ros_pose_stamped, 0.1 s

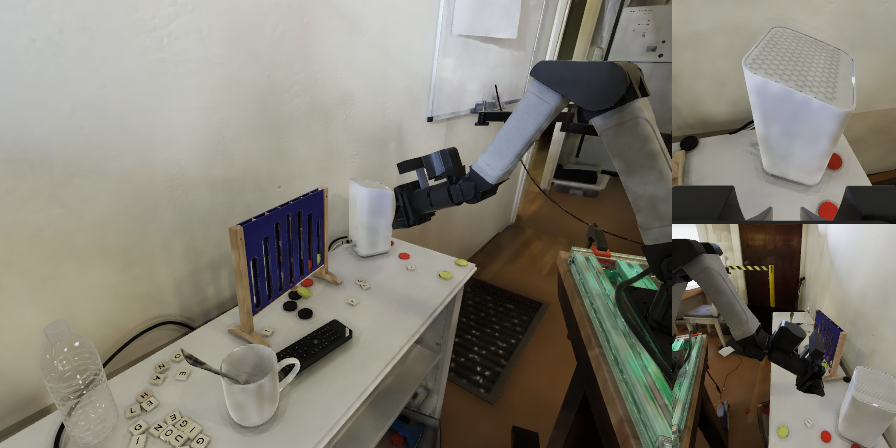R 459 -258 130, 75 -46 -47, -52 -85 1, 24. Camera 318 567 504, 32 -85 -41, -94 -35 0
pose: {position: {x: 0.4586, y: -0.2585, z: 0.1297}, orientation: {x: 0.826, y: -0.228, z: 0.495, w: 0.145}}
gripper: {position: 0.0236}

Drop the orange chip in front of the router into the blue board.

pose: {position: {x: 0.4488, y: -0.2863, z: 0.1021}, orientation: {x: 0.837, y: -0.249, z: 0.466, w: 0.140}}
gripper: {position: 0.0209}
